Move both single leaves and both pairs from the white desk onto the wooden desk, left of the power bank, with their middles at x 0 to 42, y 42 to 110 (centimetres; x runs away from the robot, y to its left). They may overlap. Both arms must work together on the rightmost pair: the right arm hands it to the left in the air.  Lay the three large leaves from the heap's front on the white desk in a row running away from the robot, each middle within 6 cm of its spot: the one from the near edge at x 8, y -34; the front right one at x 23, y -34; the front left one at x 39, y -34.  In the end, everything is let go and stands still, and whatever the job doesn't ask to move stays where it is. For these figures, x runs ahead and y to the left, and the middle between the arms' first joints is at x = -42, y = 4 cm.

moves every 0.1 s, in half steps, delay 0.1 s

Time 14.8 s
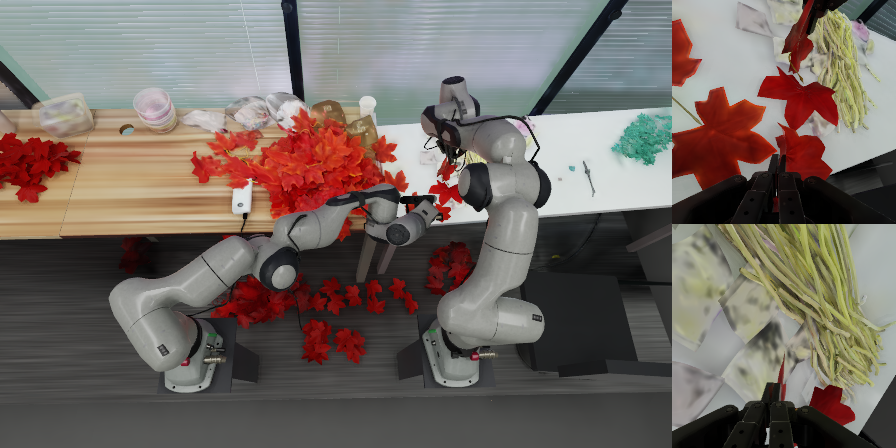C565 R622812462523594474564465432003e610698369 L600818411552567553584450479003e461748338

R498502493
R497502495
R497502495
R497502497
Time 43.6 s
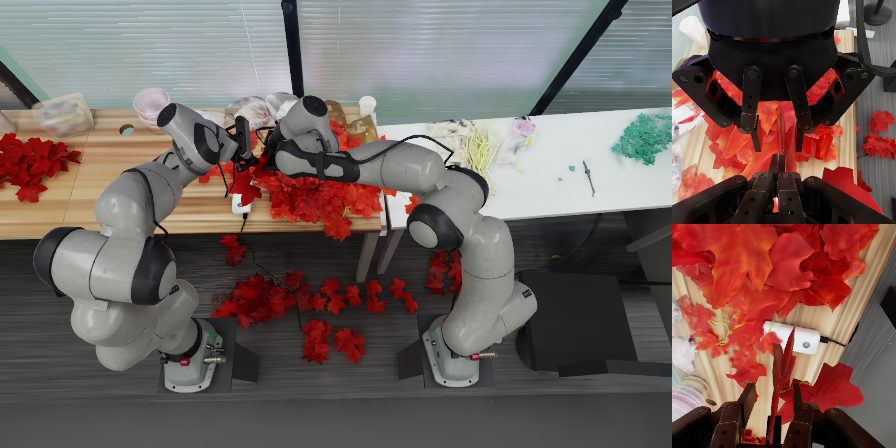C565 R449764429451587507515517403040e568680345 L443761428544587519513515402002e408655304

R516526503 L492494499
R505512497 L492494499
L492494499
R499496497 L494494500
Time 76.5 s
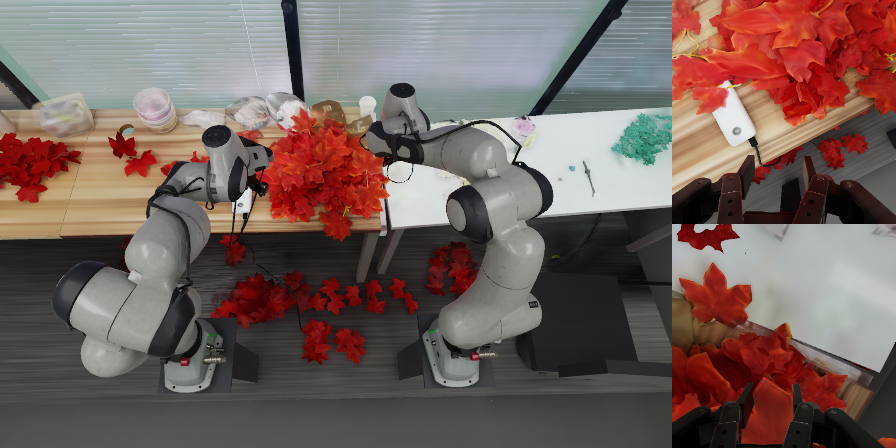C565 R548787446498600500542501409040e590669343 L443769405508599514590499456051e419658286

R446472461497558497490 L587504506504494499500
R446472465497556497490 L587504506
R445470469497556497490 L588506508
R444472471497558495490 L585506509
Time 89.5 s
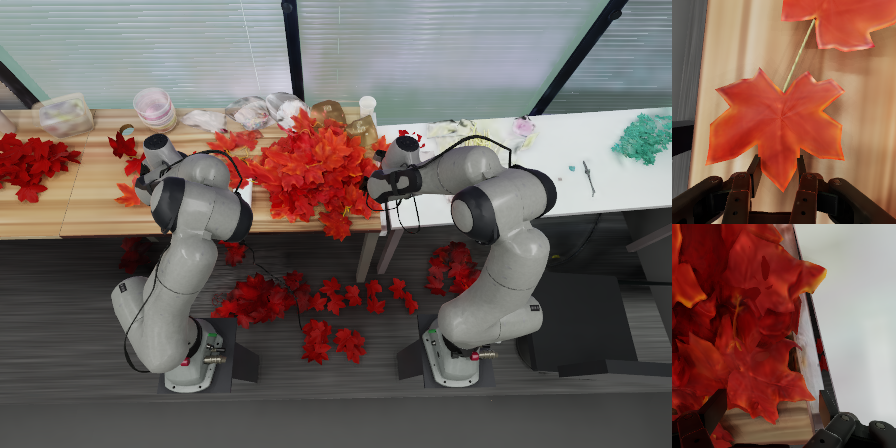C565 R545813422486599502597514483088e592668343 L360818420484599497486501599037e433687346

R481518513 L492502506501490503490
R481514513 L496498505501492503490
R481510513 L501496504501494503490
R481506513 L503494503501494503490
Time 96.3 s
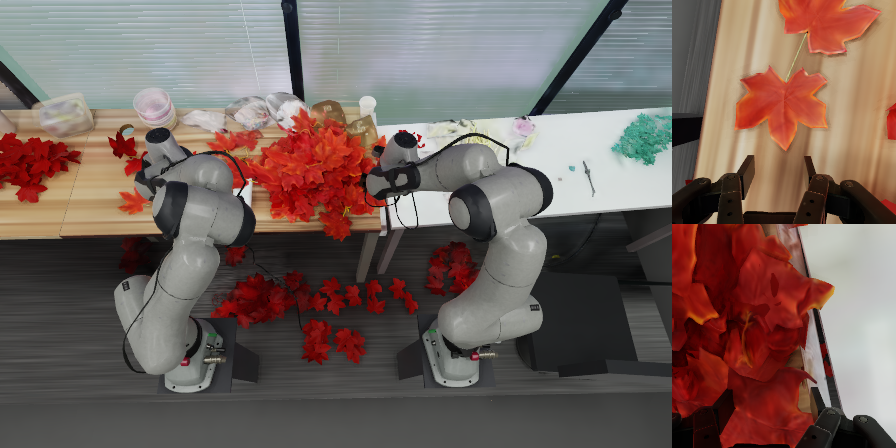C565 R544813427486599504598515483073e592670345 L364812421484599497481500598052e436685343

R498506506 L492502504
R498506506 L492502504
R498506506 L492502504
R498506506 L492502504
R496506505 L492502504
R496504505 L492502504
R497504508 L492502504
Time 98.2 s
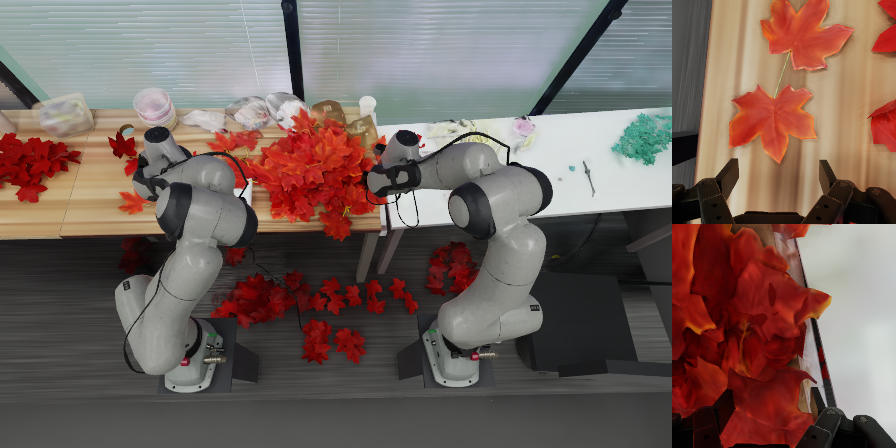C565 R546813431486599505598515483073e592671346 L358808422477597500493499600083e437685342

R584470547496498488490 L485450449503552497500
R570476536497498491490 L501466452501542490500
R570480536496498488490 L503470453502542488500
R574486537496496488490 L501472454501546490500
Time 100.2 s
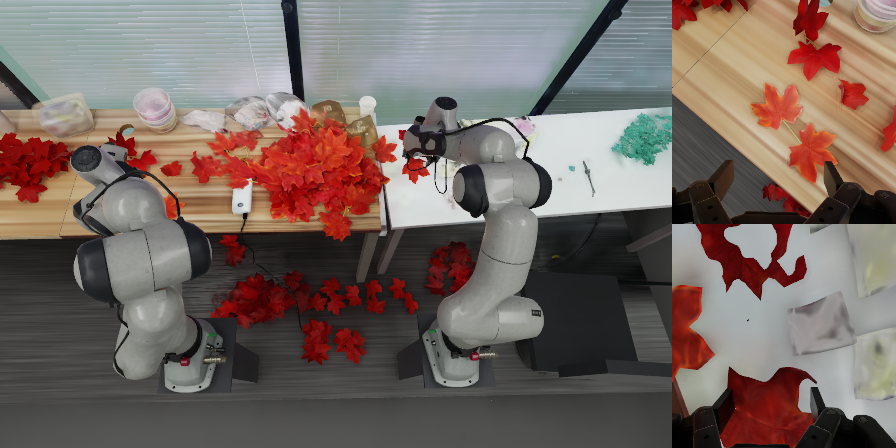C565 R589818464497600501598503483073e602687363 L336771406477593530579500561087e421660308

R525538513496496492490 L487498456497556495500
R519538506496498492490 L491502457498554493500
R516536503496498492490 L495506458497550495500
R514522503498498493490 L507520466496534492500
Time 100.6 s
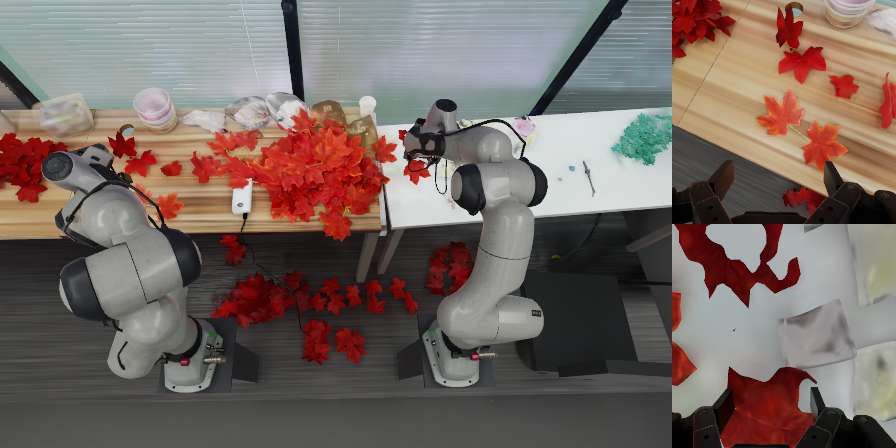C565 R591824465497600500599503483073e602691366 L330764402482592536592503539087e418658302

R513510504500498494490 L516532476494522492500
R515500505501498492490 L523540482494512492500
R515496505501498492490 L526542485494508492500
R513494504501498492514 L524542485495508490500
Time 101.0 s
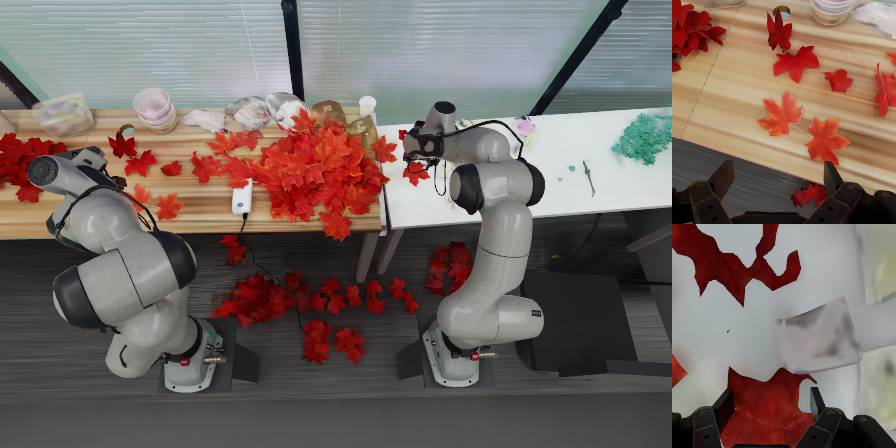C565 R591827465497600499599503483073e602693367 L328762401485591538595504530087e417657299

R514496503501498492514 L520542484495506490500
R510496501500500494514 L516538484496504492500
R506498500499502496506 L510530489497502495500
L506520496
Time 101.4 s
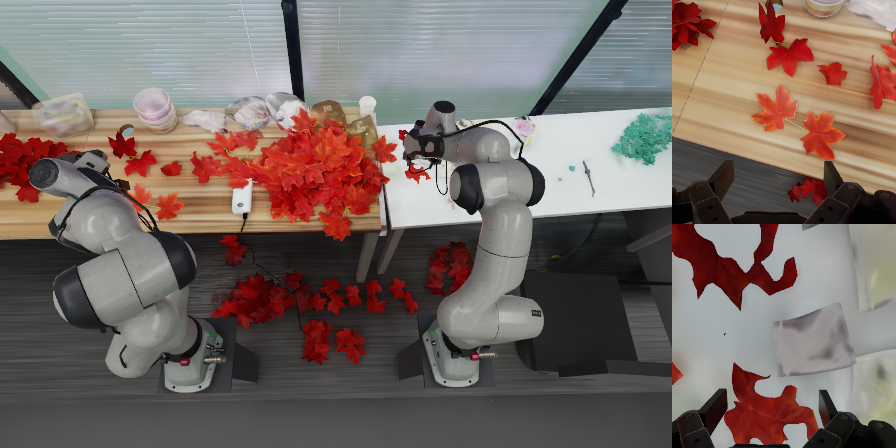C565 R593826466500600500599500485087e602693367 L331765399488592537596501528087e417657299

L503512503
L500506506
L499502508
L497498508
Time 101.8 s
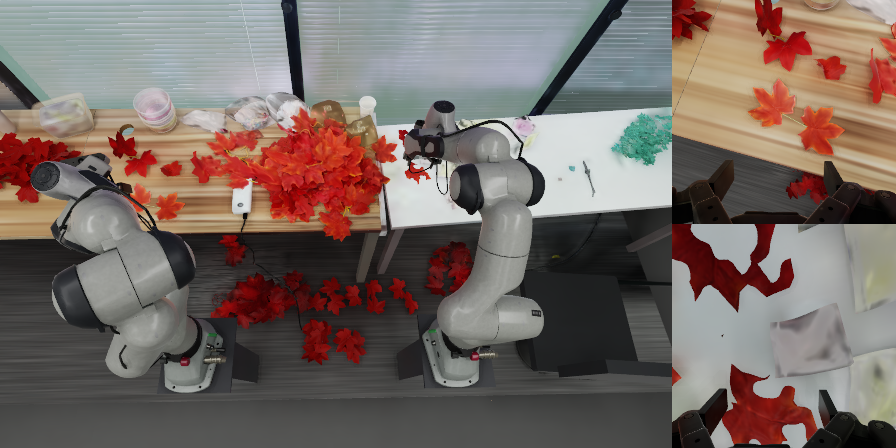C565 R593826466500600500599500484087e602693367 L332767398490593536596500528087e417657299

L496496507
L496494507
R501476498 L494494506
R500456500 L494496504
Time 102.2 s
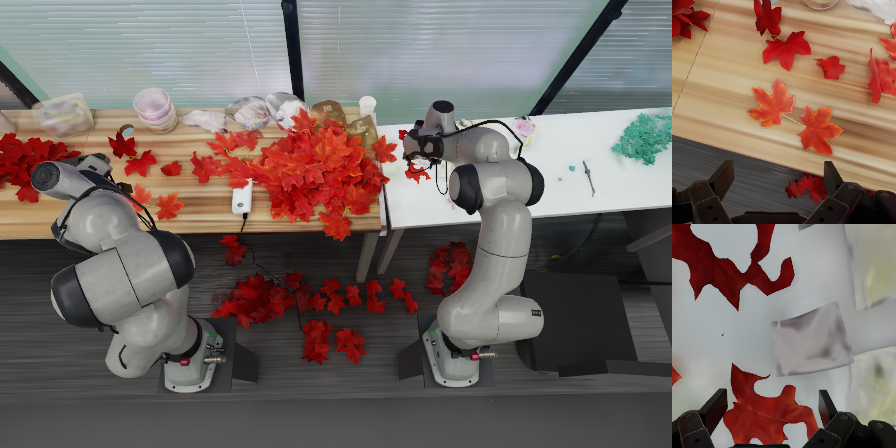C565 R593826466501600500599499484087e602693367 L332767398490593536596500527087e416657300

R494434500503490503471 L497498503
R485420499507478504471
R477432499513464506472
R469452492514452509489
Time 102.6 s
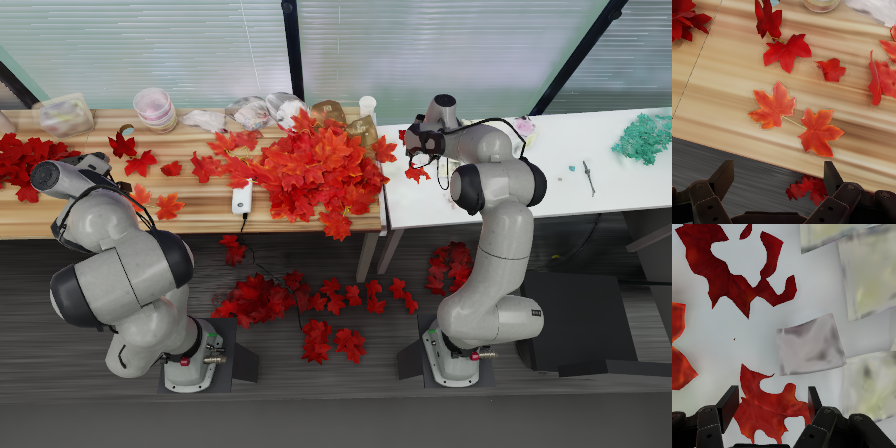C565 R593819469501600502599500488063e602690365 L331767399489593536596500527087e416657300

R466476487515446511500
R468490487519444513500
R472494491519444513500
R472492491521444513500
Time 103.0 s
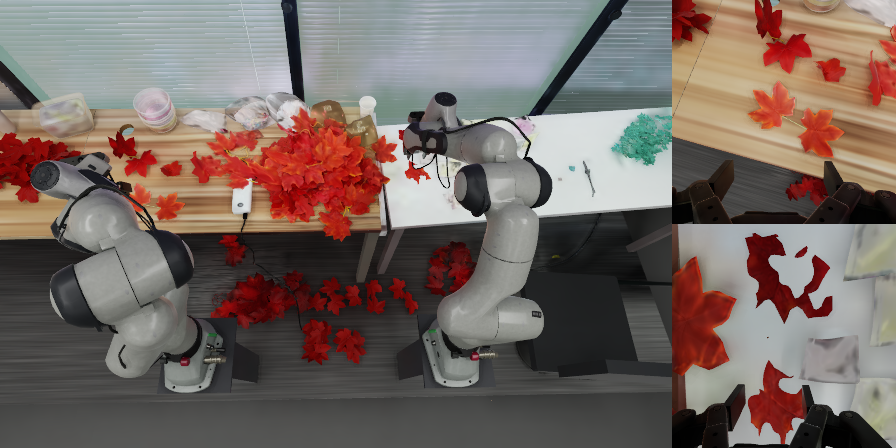C565 R587815470496600508599503512058e604687363 L331767399489593536596500527087e416657300

R471488492522444511500
R468484494522444511500
R468484494522444511500
R466484495522444511500
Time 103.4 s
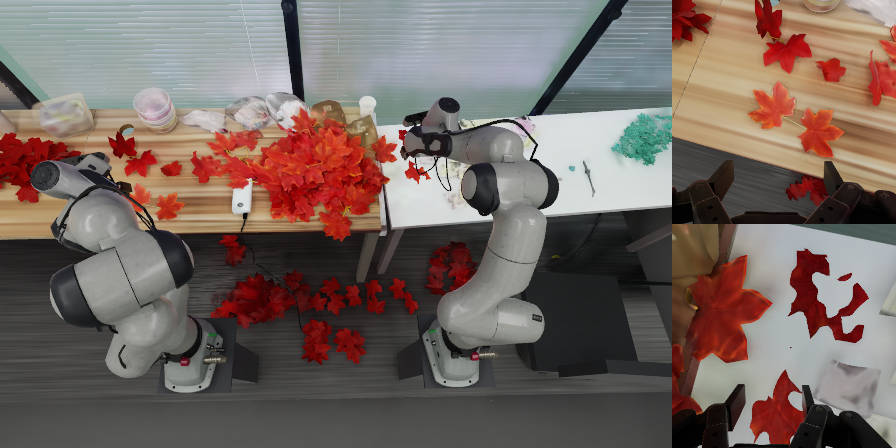C565 R583815471488598514592506538058e608687363 L331767399489593536596500527087e416657300

R468486496522444511500
R467488498523446514500
R466492501523446514500
R465494503523446514500
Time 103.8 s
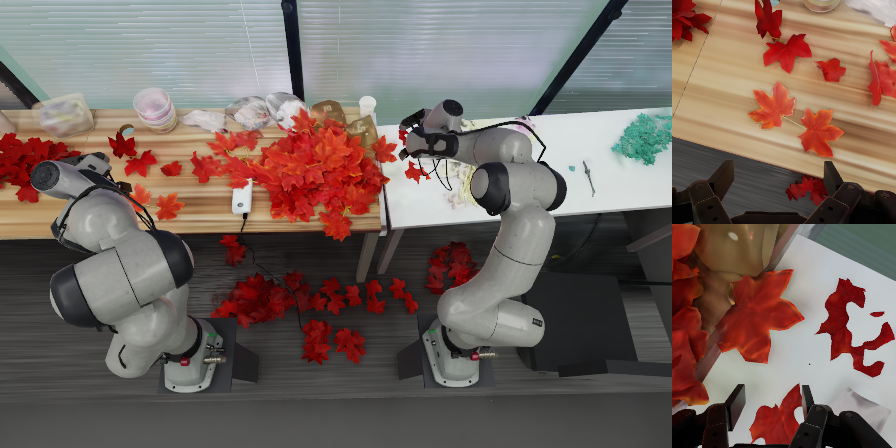C565 R579813471479596518578505562058e613687362 L331767399489593536596500527087e416657300

R464498507523446514500
R463498509523448514500
R470498509519462513500
R477502511516476509500
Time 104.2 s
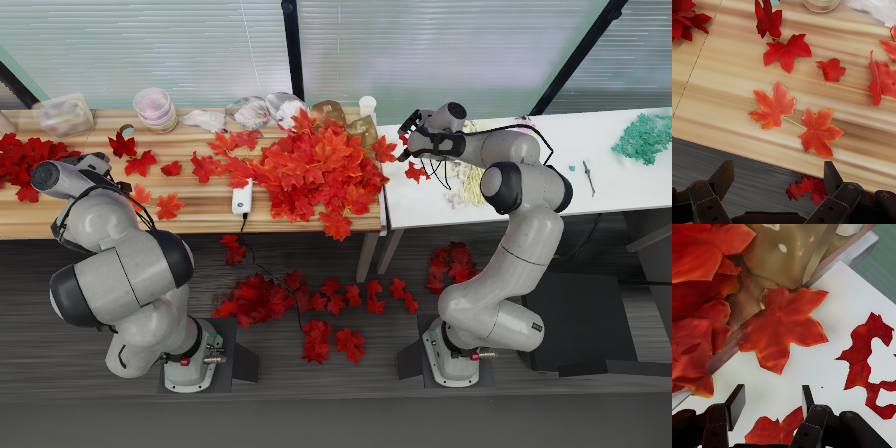C565 R574813471470594519560503580058e618689363 L331767399489593536596500527087e416657300

R482506515513486506500
R484508516511490506500
R482508517509492505500
R482508517509492505500
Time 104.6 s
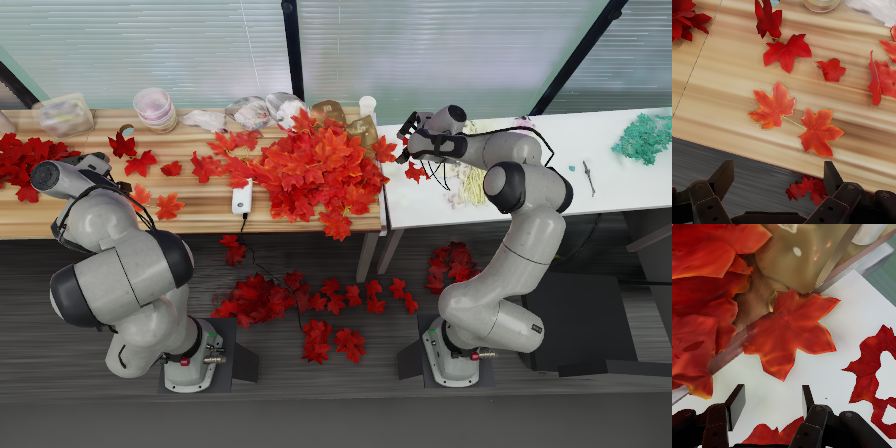C565 R573815471468593519555502584058e620691364 L331767399489593536596500527087e416657300

R483506520509492505500
R484502518509494505500
R486498516509494505500
R489494515509494505500
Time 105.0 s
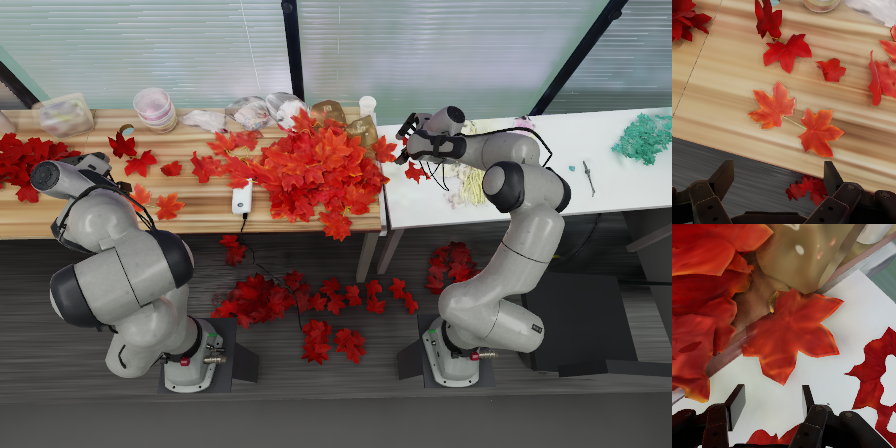C565 R572817472467593519554502584058e620693365 L331767399489593536596500527087e416657300

R489492515509494505500
R489492513509496505500
R489492513509496505500
R491494509507496504500
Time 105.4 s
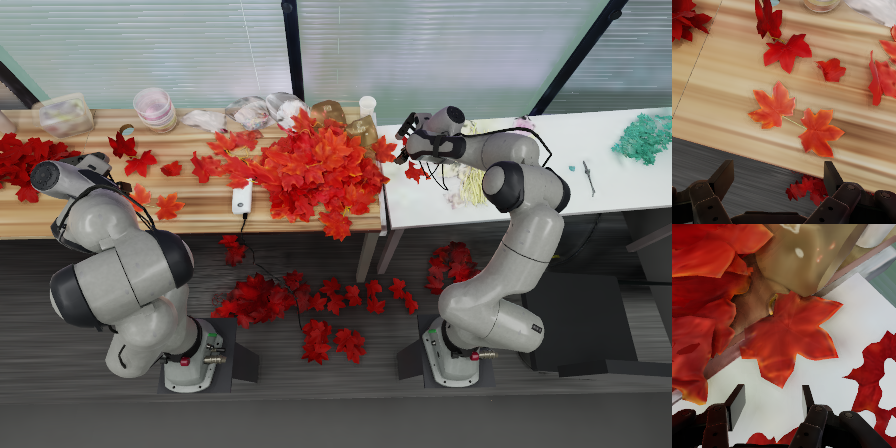C565 R571817473467592520553501585058e620693365 L331767399489593536596500528087e416657300

R496496505
hold
hold
hold
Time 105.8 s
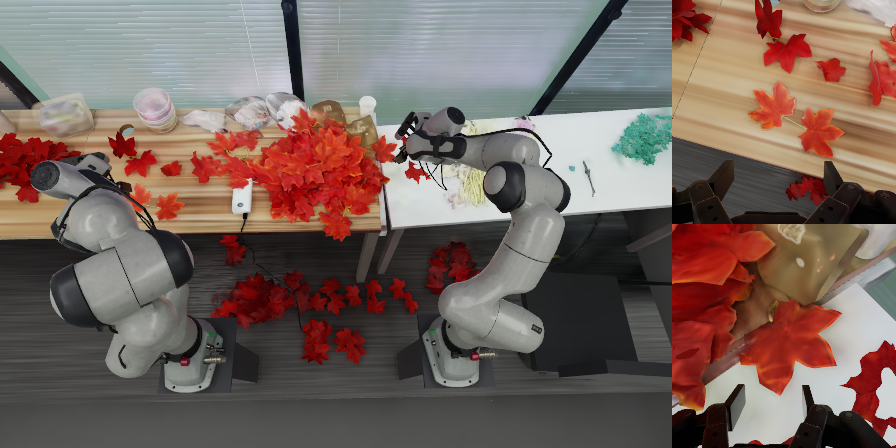C565 R570817474465591522552500586058e621694365 L331767399489593536596500528087e416657300

hold
R497500497
R497500497
hold
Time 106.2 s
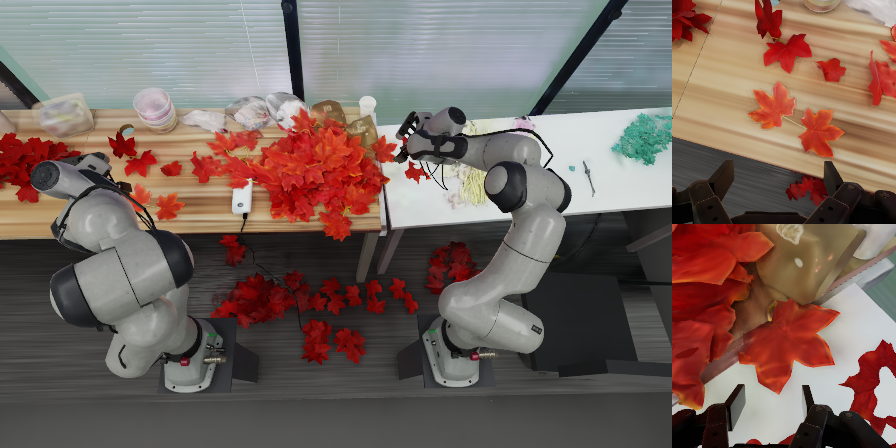C565 R571816474464591522552500586058e622694365 L331767399489593536596500528087e416657300

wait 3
R494512500
R489524503
R483534507
R479540512
R482540517501500498500
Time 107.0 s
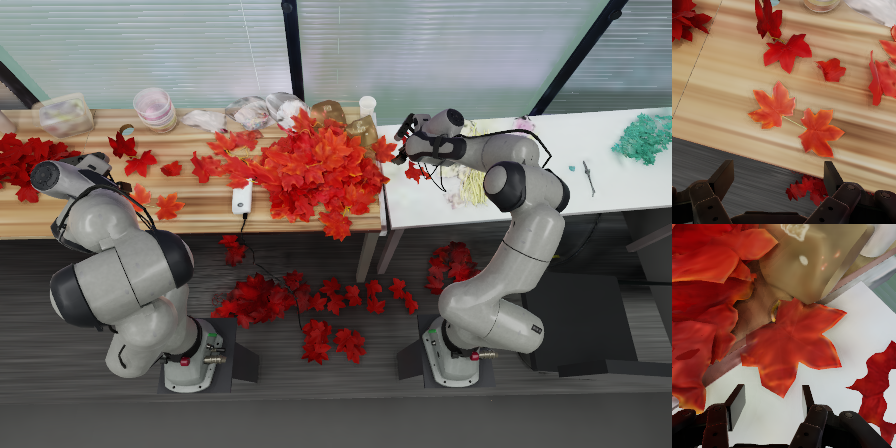C565 R569819473464591521551501586058e622696366 L331767399489593536596500528087e416657300

R487536521
R493530521
R497524520
R500520519
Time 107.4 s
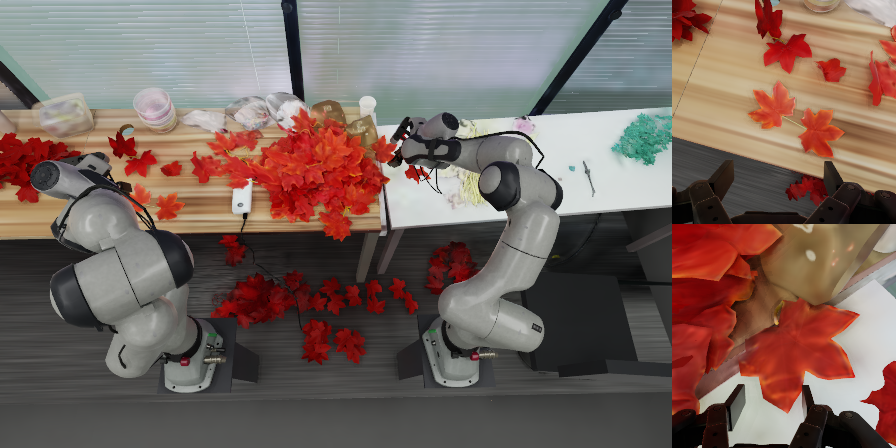C565 R566824474463590521551501586058e620699368 L331767399489593536596500528087e416657300

R500518519
R501514515
R501510515
R504506514
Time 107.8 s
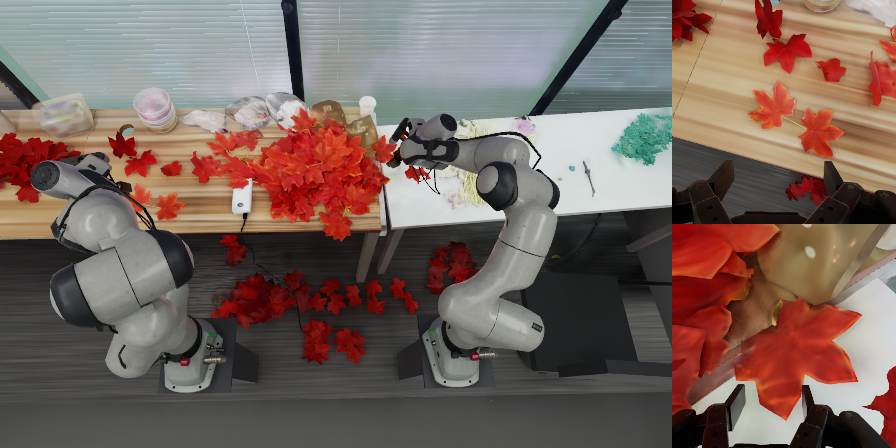C565 R565826474463590521551502586058e620701369 L331767399489593536596500528087e416657300

R504504512
R506504513
R505504510
R505504510499498496470
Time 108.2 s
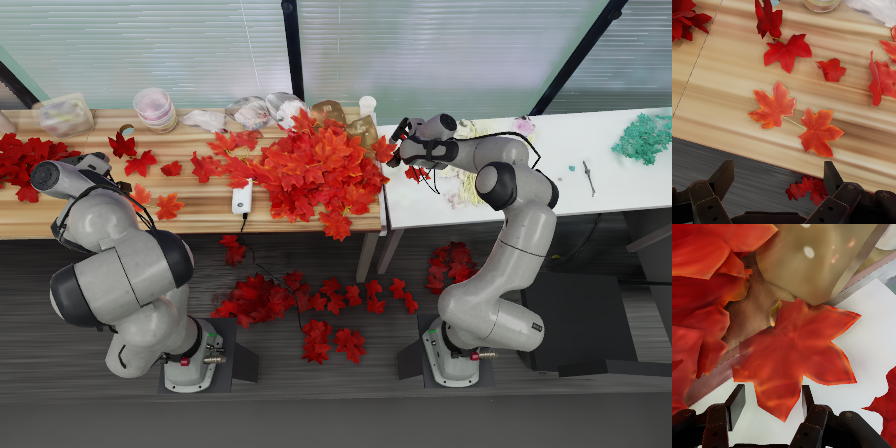C565 R565826475463590521551501586058e619702370 L331767399489593536596500528087e416657300

R502504507499498497470
R501502503499500497471
R502508494496500499484
R502506494498500499484
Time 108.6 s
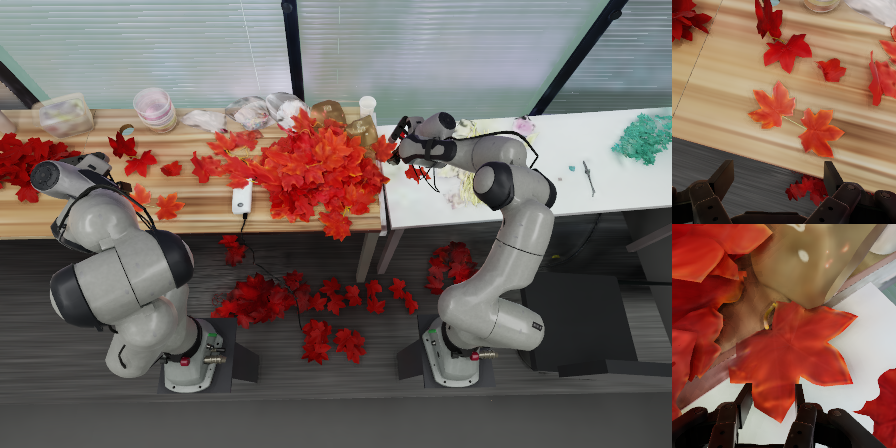C565 R565826477464591522551499586044e618702370 L331767399489593536596500528087e416657300

R502506494498500499484
R502506494
R502506494
R502506494
R502506494
R507494492
R512482489
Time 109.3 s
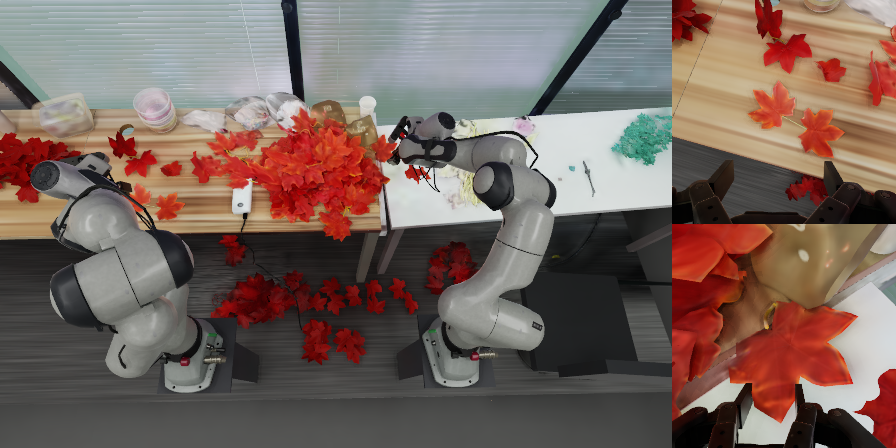C565 R565826477464591522551499586044e618702370 L331767399489593536596500528087e416657300

R518462485
R523442482
R520432484
R514424484
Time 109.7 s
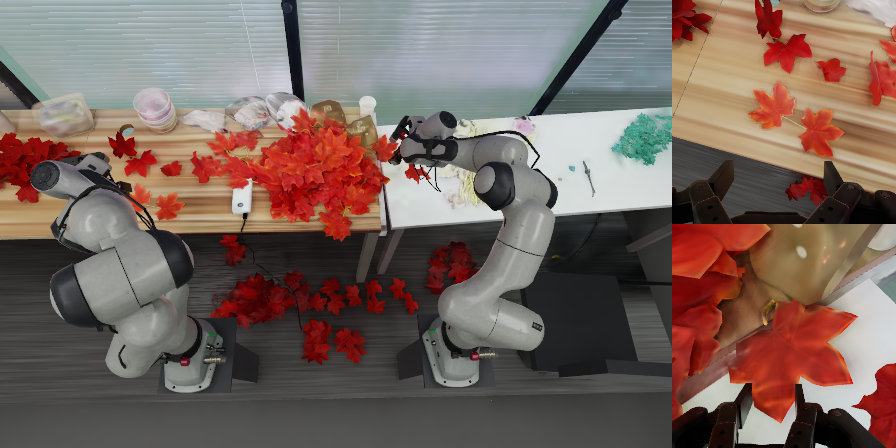C565 R567825477465591521551500586044e619701370 L331767399489593536596500528087e416657300

R504434480
R499448478
R497462478
R496468480
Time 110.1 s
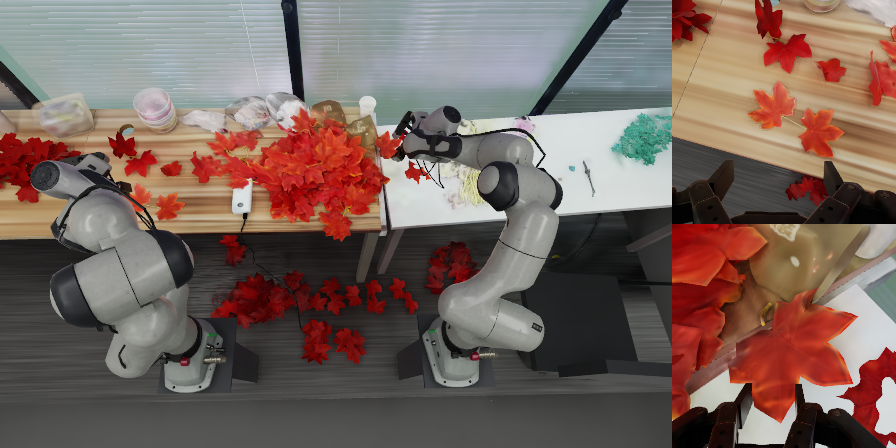C565 R569820477465592521551499586044e620698368 L331767399489593536596500528087e416657300

R496468482
R497468484
R499470485
R501478485
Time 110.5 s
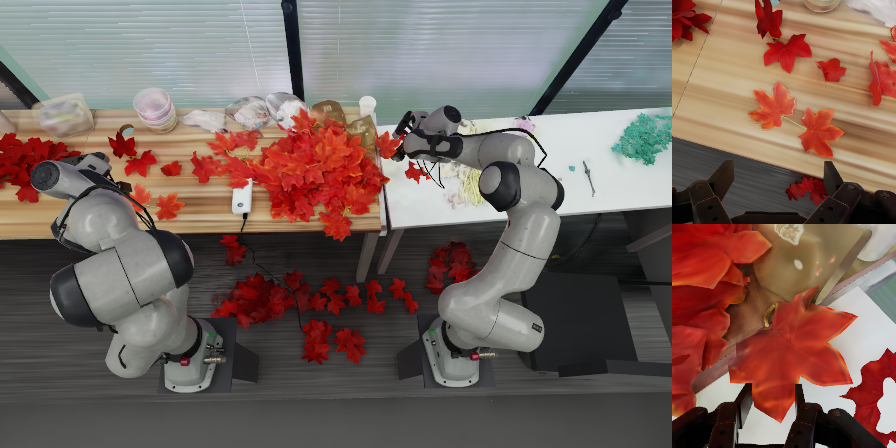C565 R568818476465591521550500586044e620697367 L331767399489593536596500528087e416657300

R499488489
R497498495
R495502503
R496504507
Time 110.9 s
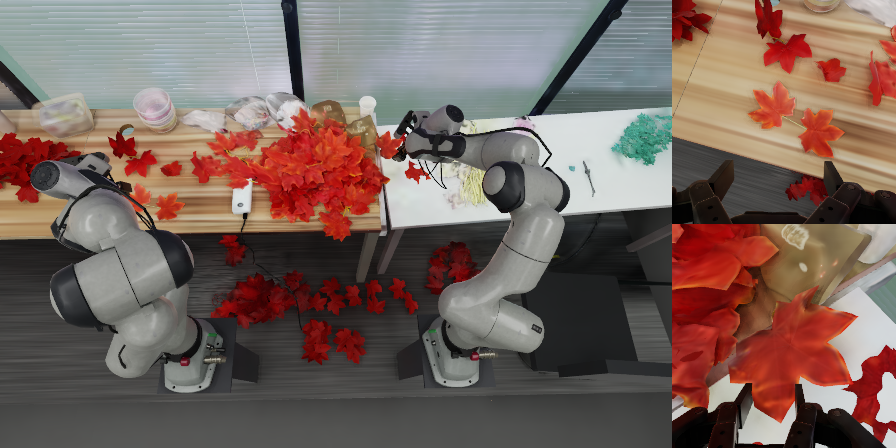C565 R569815473465591520551500586044e620694365 L331767399489593536596500528087e416657300

R497504509
R497504509
R497504509
R497506508
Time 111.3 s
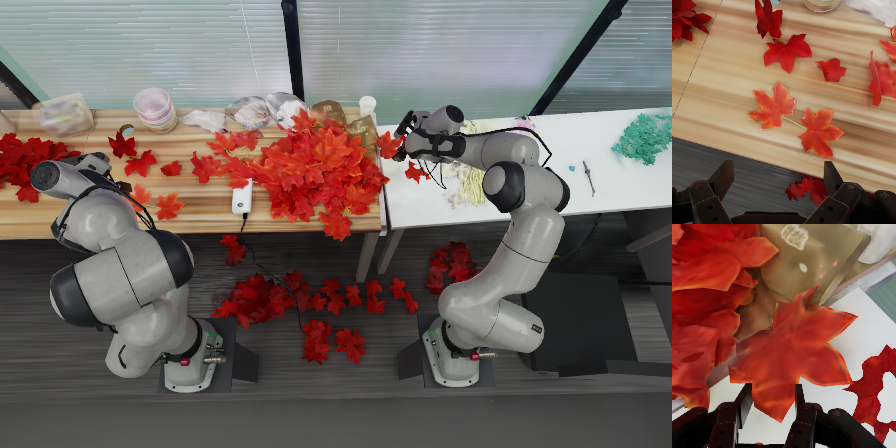C565 R569815474465591521551500586044e620694365 L331767399489593536596500528087e416657300

R496506507
R496506505
R496506505
R498504506
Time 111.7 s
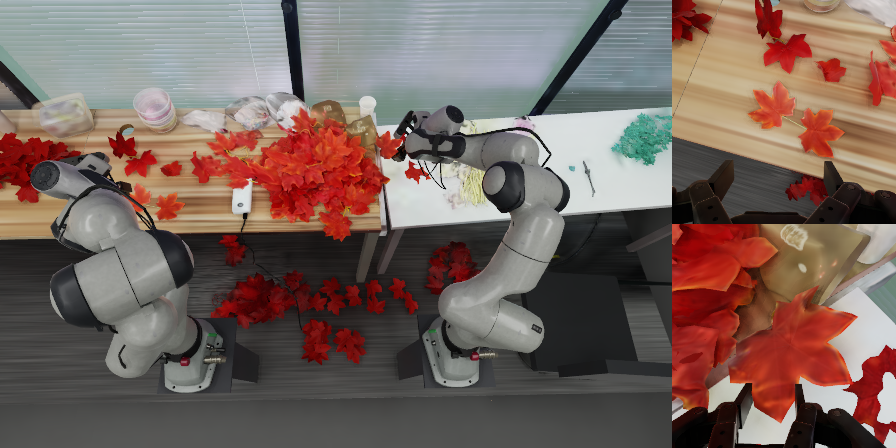C565 R569816474465591521551500586044e620694365 L331767399489593536596500528087e416657300

R498502506
R500500506
R500498506
R501498504
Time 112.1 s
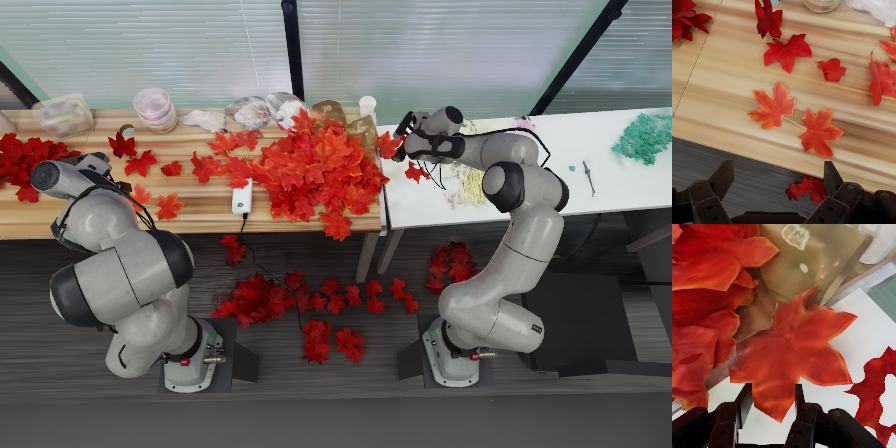C565 R568816474464591521551500586044e620694366 L331767399489593536596500528087e416657300

hold
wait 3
R490490486
R479478474498498499490
R456454449497496501490
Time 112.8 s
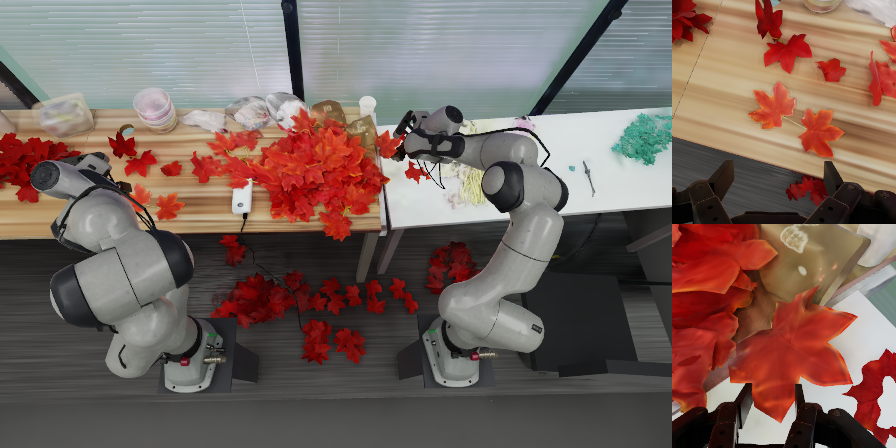C565 R568816474464591521551500586044e620694365 L331767399489593536596500528087e416657300

R439430423499494502490
R428410398500492500490
R428398379499492497490
R441408379499494496490
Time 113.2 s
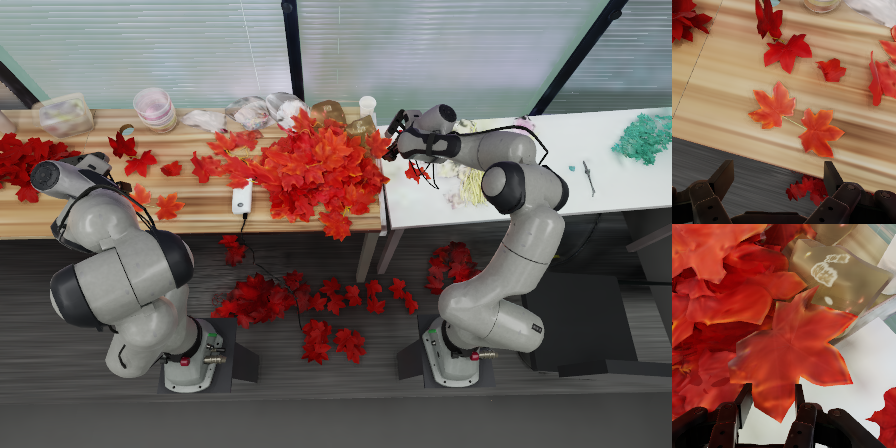C565 R556808469460589520547501588044e618689363 L331767399489593536596500528087e416657300

R454422386499496496490
R463438395
R484462421499502496490
R480468426499502496490
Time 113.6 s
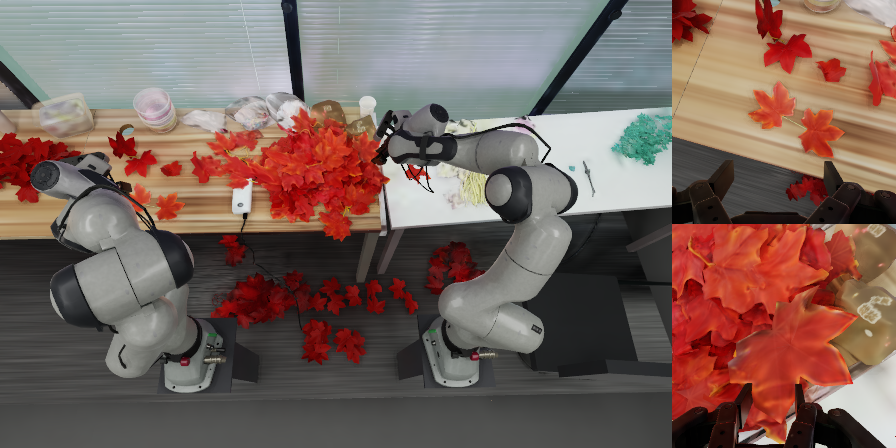C565 R544796457459589518542501591044e614678355 L331767399489593536596500528087e416657300

R471470427
R458466425499502497490
R469472435
R465474436499502496490
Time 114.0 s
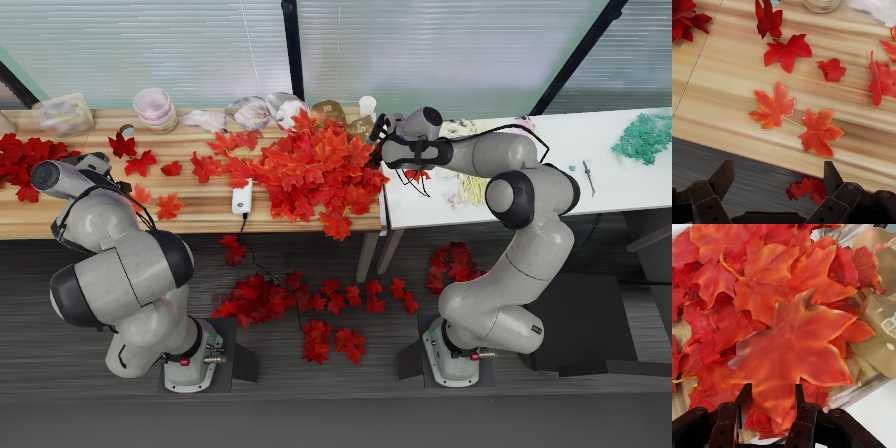C565 R537792450458589517540501592044e612674351 L331767399489593536596500528087e416657300

R461476434
R449476430499502496490
R463482441
R458486442
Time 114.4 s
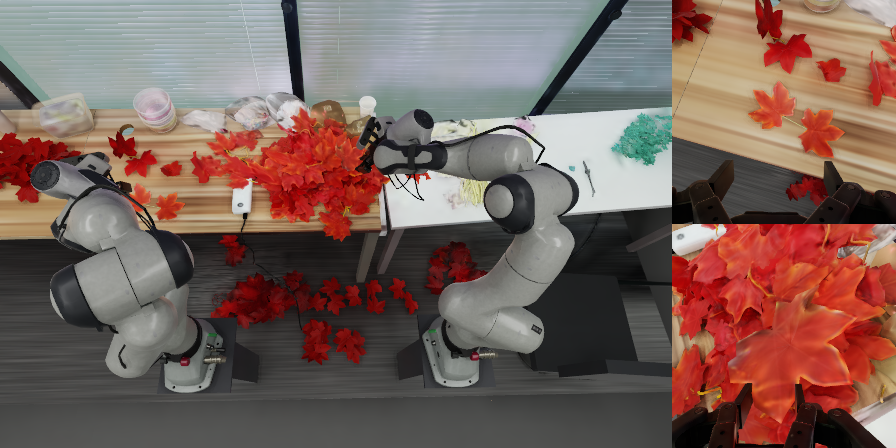C565 R528789443457589516537502593044e609672348 L331767399489593536596500528087e416657300

R453490444501504496490
R440490440
R456492449501504496490
R454494449501502496490
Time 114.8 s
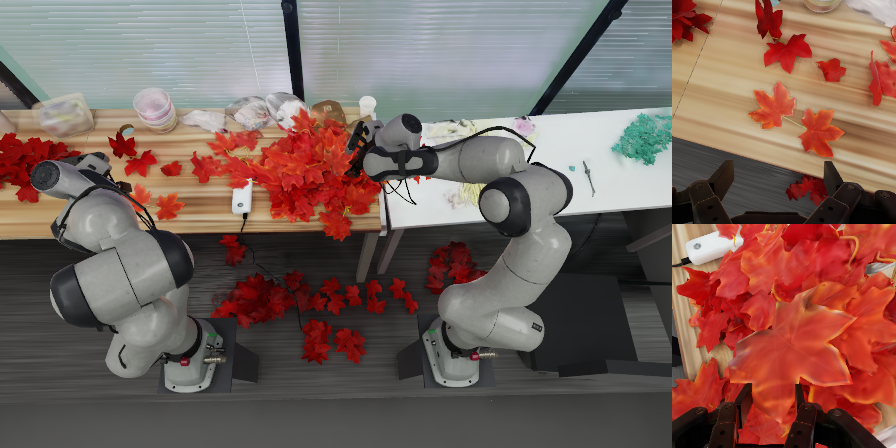C565 R518788437456588515536502593044e605671347 L331767399489593536596500528087e416657300

R451494450
R444496448502502494490
R460498455502504494490
R458498456502504494490
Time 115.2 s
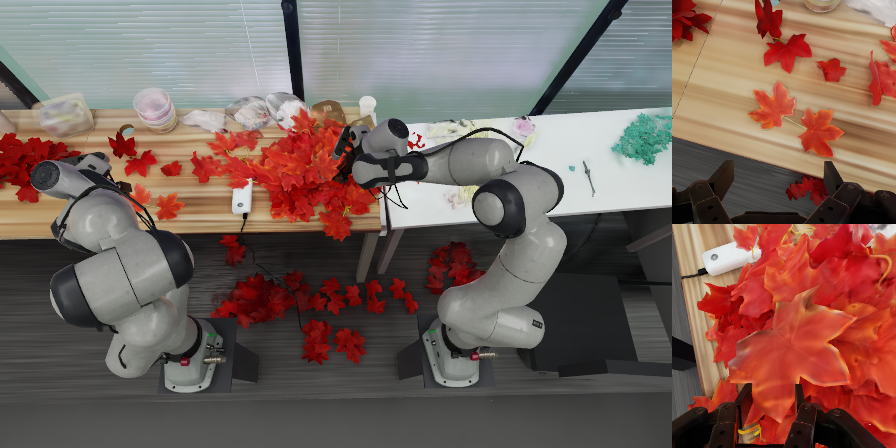C565 R507787431454588514533503594044e601671347 L331767399489593536596500528087e416657300

R456498460504504493490
R447498457504502493490
R461498466504502493490
R456494467504502493490
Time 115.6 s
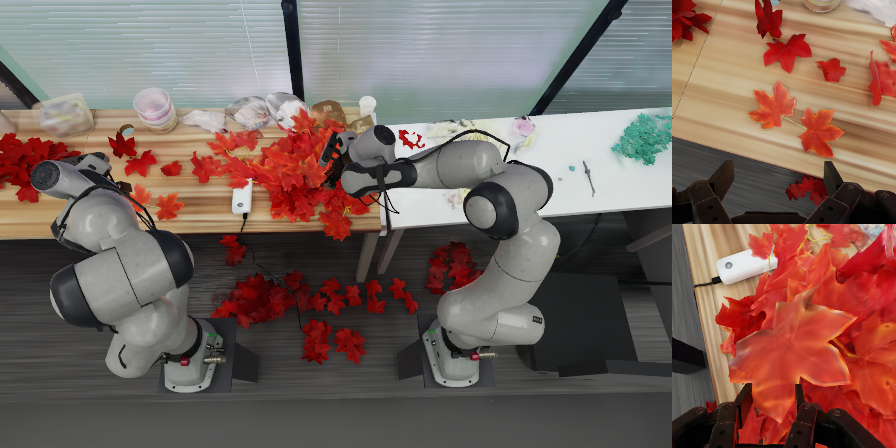C565 R496788425454588513532503595044e596671347 L331767399489593536596500528087e416657300

R451492469504502495490
R441492468504502495490
R454494474504502495490
R447496474506500496490
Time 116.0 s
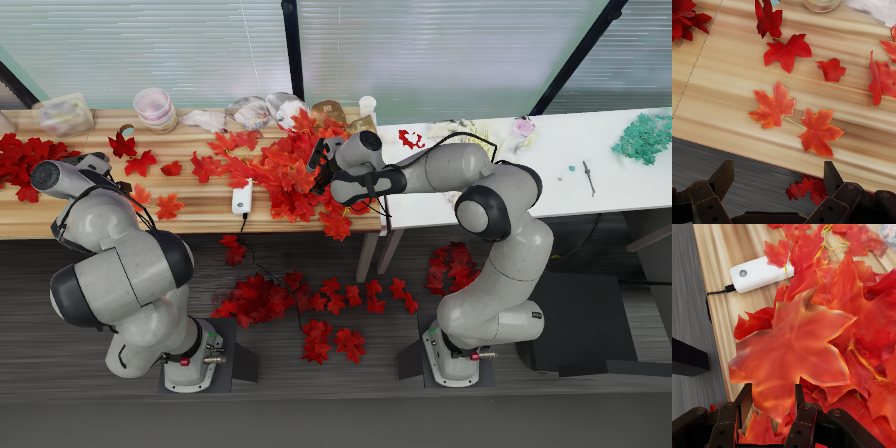C565 R487788420454588512531503595044e591671346 L331767399489593536596500528087e416657300

R443498475
R434502472503500497490
R446502478
R441508480
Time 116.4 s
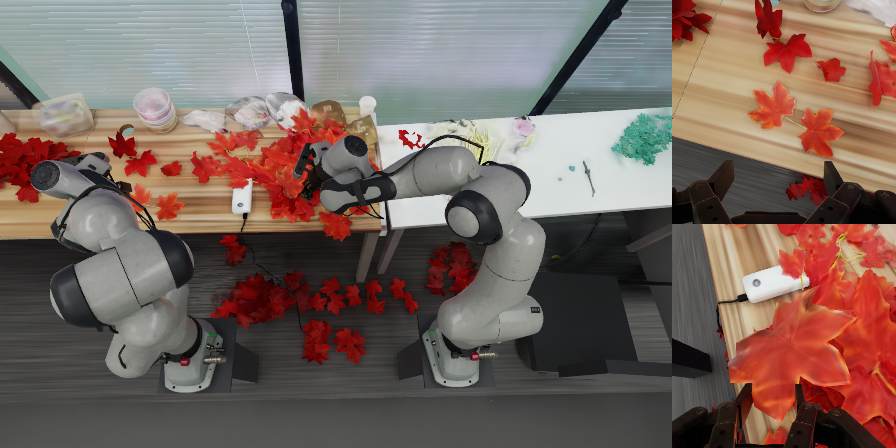C565 R477787415454588512529502596044e586672345 L331767399489593536596500528087e416657300

R436512483502502501490
R424516481502500501490
R439516486
R435518487
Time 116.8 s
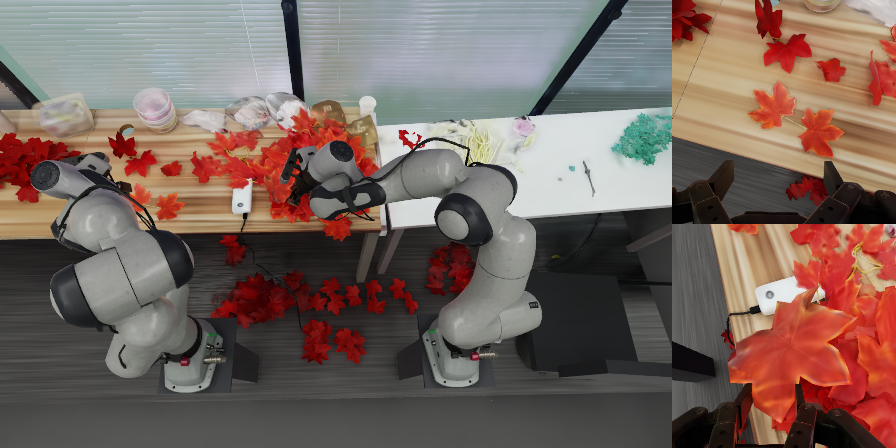C565 R467788410454588511527502596044e580674346 L331767399489593536596500528087e416657300

R430520489503502499490
R420522488503500499490
R435518491
R433524492
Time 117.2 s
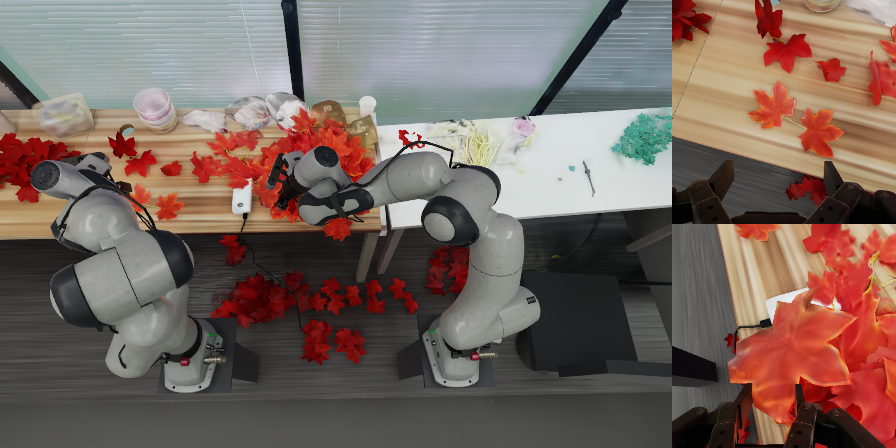C565 R456790407453588511525501597044e574678347 L331767399489593536596500528087e416657300

R432528496503502499490
R422532495503502499490
R438526496
R434530497501502498490
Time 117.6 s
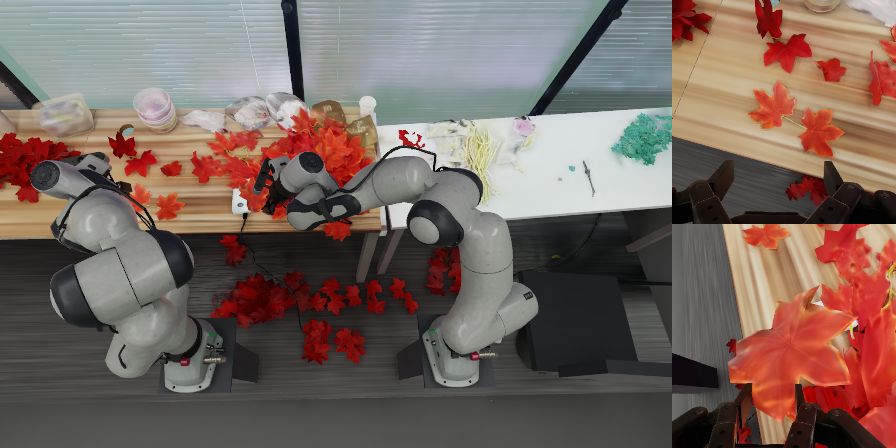C565 R445793404452587511524501597044e566683348 L331767399489593536596500528087e416657300

R432534501501502498490
R423538504501500498490
R439532505
R435536506
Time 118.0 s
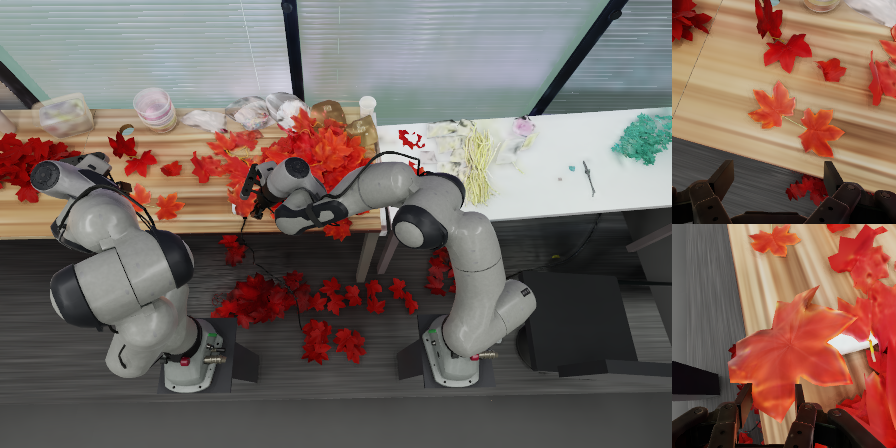C565 R435798402451587510522501598044e559690349 L331767399489593536596500528087e416657300

R432540509
R423544508503502497490
R440534510
R434538510
